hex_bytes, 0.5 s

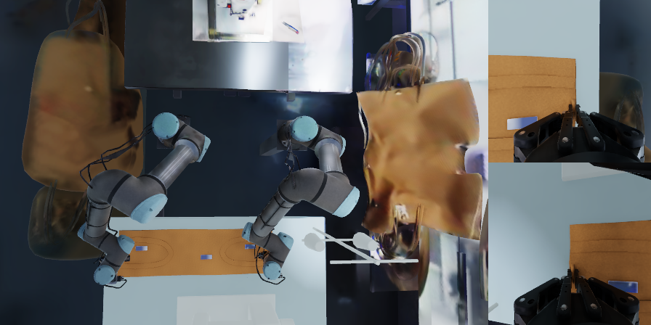R 271 1522 -394, 16 99 0, -99 16 2, 9. L -504 1521 -390, -15 99 1, -99 -15 1, 9. Camera 1548, 8 100 5, 100 -8 0

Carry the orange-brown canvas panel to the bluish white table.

8017F67E28027FC7E5B337FF8087DF800800800B45
